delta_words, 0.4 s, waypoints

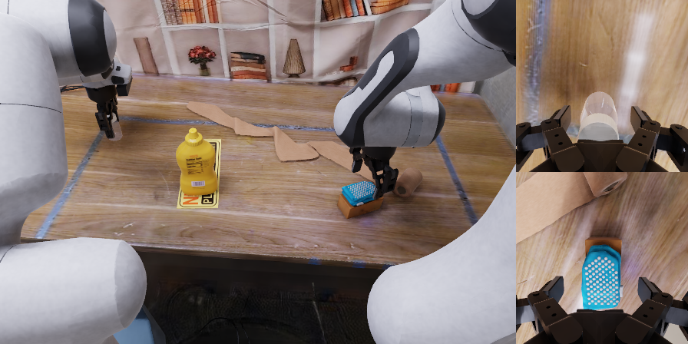R 278 643 624, 1 100 1, 36 1 -93, 85. L -408 689 878, 0 100 0, 10 0 -99, 70. Camera 731, 2 70 71, 100 -3 0

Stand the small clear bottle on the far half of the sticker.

R left 1 up 55 near 2 tipnear 1 tipleft 1 open 1 L down 5 away 1 tipaway 0 close 44
